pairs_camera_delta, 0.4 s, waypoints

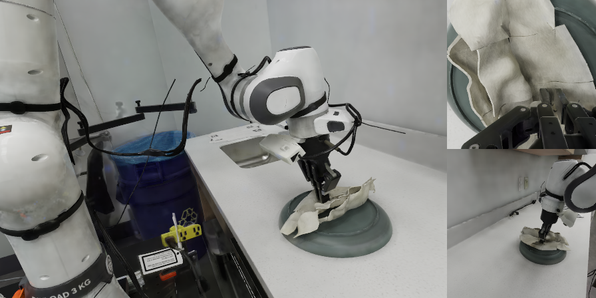R 236 112 643, 28 90 33, -29 -25 92, 12. Camera 404, -16 -94 -31

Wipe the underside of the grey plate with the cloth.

position x=+12 y=+5 z=+6 rotation rx=+0.9 ry=-0.3 rz=-1.0 grip=-12
